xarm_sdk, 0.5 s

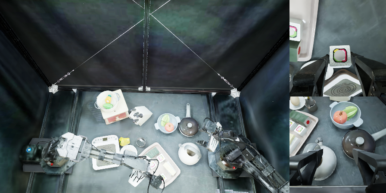R 99 -297 137, 26 66 -70, 91 -42 -6, 59. L -88 26 72, -4 13 -99, -83 55 10, 36. Camera -222 1 1247, 44 0 -90, 2 -100 2
right.set_servo_cartesian([98.7, -297.3, 136.6, -174.9, -45.0, 61.7])
right.set_gripper_position(850)
left.set_servo_cartesian([-87.7, 26.4, 72.5, 174.2, 5.0, -123.8])
left.set_gripper_position(521)

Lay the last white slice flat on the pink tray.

right.set_servo_cartesian([98.6, -297.2, 136.7, -174.9, -45.0, 61.7])
left.set_servo_cartesian([-76.2, -29.0, 85.0, 175.0, -19.3, -130.1])
left.set_gripper_position(0)
